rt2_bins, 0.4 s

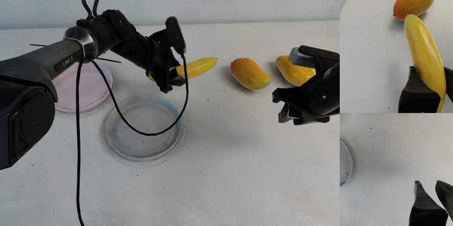R 351 -178 106, 26 23 -94, -5 -97 -25, 25. L 501 44 87, 29 -57 -77, -95 -22 -20, 37. Camera 1 42 564, 62 3 -78, 1 -100 -4

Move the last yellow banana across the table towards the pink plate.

0 134 170 120 142 141 126 193 164 159 129 124 126 164 255
